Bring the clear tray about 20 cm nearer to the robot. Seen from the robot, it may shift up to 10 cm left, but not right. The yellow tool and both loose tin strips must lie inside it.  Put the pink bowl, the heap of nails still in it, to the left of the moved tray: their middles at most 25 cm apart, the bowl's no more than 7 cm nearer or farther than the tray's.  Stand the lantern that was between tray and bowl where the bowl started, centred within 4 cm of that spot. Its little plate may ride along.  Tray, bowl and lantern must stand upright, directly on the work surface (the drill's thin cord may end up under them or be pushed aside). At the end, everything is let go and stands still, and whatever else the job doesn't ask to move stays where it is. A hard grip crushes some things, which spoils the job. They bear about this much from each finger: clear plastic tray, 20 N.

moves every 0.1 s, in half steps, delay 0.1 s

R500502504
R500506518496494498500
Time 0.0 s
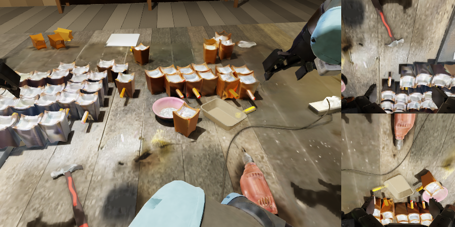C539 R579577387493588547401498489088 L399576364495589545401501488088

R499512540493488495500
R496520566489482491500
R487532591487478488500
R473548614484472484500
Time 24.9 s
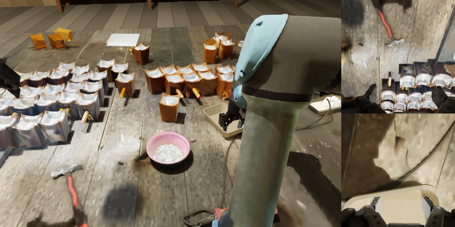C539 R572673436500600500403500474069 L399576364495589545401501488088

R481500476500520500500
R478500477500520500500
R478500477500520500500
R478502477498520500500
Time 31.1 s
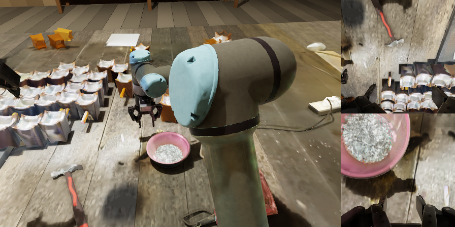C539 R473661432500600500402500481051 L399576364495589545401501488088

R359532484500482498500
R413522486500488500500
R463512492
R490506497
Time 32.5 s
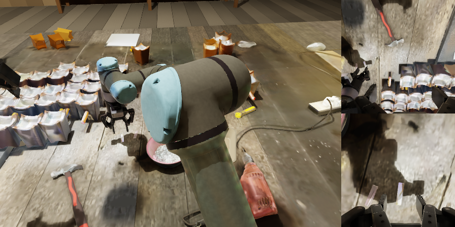C539 R449667430500600500404500471051 L399576364495589545401501488088

R502528504500514500500
R502528504500512500500
R502528504500510500500
R504528504500510500500
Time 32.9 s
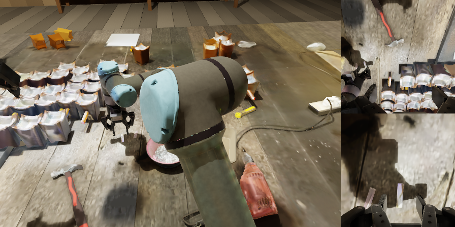C539 R448671431500600500403500478051 L399576364495589545401501488088

R504528502498506498500
R504528502
R502522500
R500516500
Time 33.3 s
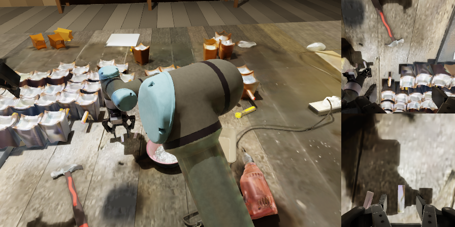C539 R449676431500600499402500481051 L399576364495589545401501488088

R502510500
R500506500
R500502500502502500460
R502500500500502500460
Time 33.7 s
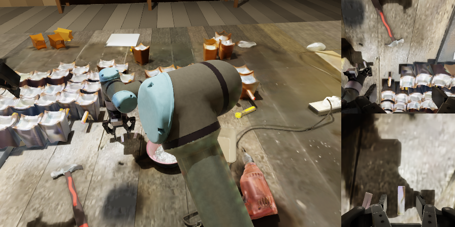C539 R449677431500600500402500481050 L399576364495589545401501488088

R502500498500500500460
R500500500500500500466
R500500500500500500481
R500494502500502500490
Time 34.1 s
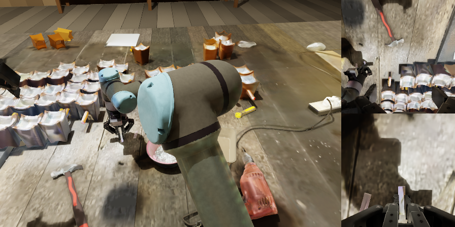C539 R448677431500600500402500481011 L399576364495589545401501488088

R500494504502500500490
R500496500500500500490
R500488500
R500478500
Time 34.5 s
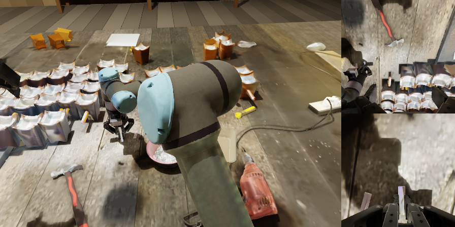C539 R448677431500600500402500481011 L399576364495589545401501488088

R502470502
R502468502
R502468502
R504468502
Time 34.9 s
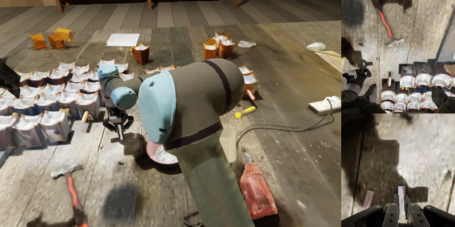C539 R448672431500600500402500481011 L399576364495589545401501488088

R504470502
R504470502
R502478502
R502488502
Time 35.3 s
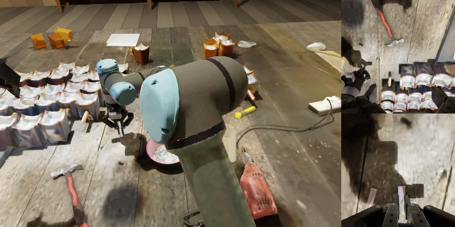C539 R449668431500600500402500481011 L399576364495589545401501488088

R502494502
R502496502
R502496502
R502496502
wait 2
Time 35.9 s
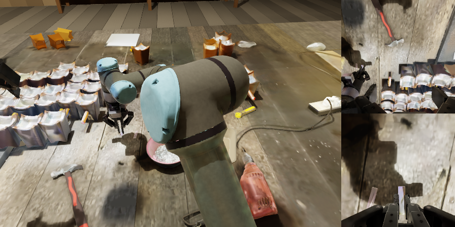C539 R449667431500600500402500481011 L399576364495589545401501488088

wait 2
R516496504500502500490
R557488511500508500490
R621478518500514500490
R679470519500522500490
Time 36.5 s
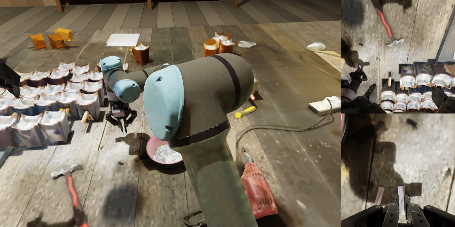C539 R455666432500600500401500484011 L399576364495589545401501488088

R723468506500528500490
R748468482500532500490
R757474455500534500490
R748482428500534500490
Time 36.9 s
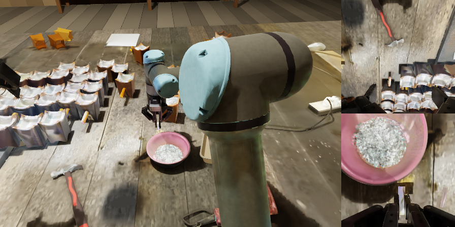C539 R496661432500600500400500502011 L399576364495589545401501488088

R724492409500534500490
R691500397500532500490
R652508401500528500490
R610510416500520500490
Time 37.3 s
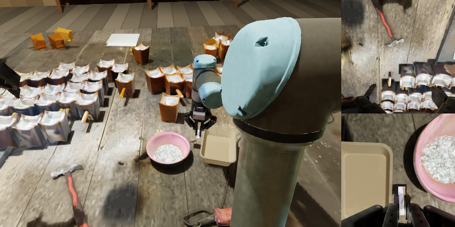C539 R535659415500600500403500523011 L399576364495589545401501488088

R565508445500512500490
R527502475
R505500495
R500500500
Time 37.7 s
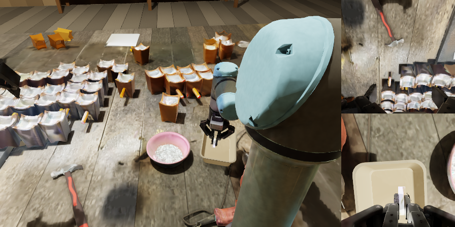C539 R547660406500600500405500530011 L399576364495589545401501488088

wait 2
R500512500
R500520498
R500528498
R498528498
R500530500
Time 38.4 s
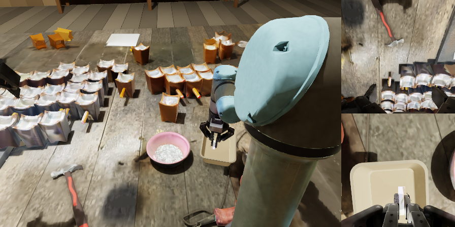C539 R547664406500600500405500530011 L399576364495589545401501488088

R500530500
R500528500
R500528498
R500528498
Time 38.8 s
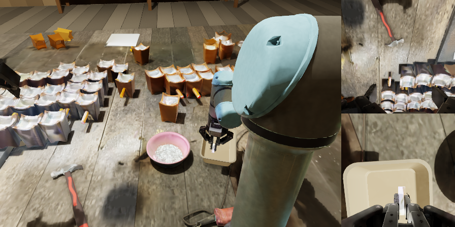C539 R547668406500600500405500530011 L399576364495589545401501488088

R500530498
R500528500
R500524500
R500514500500500500514
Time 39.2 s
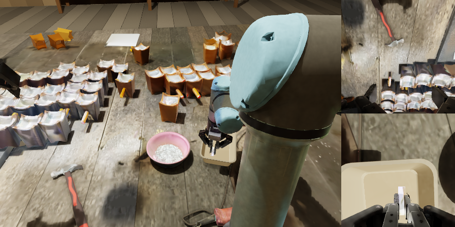C539 R547673406500600500405500530011 L399576364495589545401501488088

R500506498500500500513
R500500498500500500513
hold
R500488500
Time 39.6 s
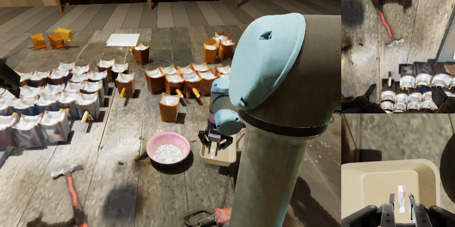C539 R547674406500600500405500530024 L399576364495589545401501488088

R500480500
R500472502
R500474502
R500472502500500500519
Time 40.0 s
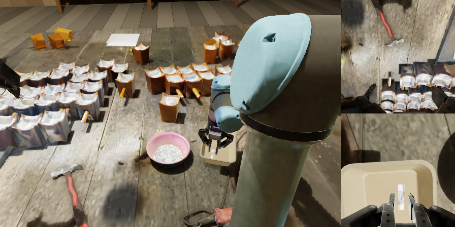C539 R547670406500600500405500530024 L399576364495589545401501488088

R500472500500500500519
R500472500500500500525
R500474500500500500513
R500474502500500500508
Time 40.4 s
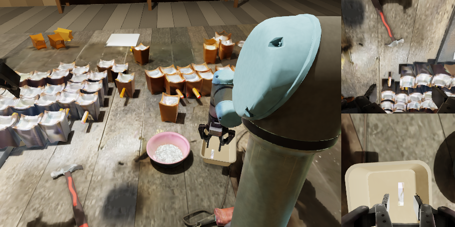C539 R547666406500600500405500530046 L399576364495589545401501488088

R500472502
R500482502
R500492500
hold
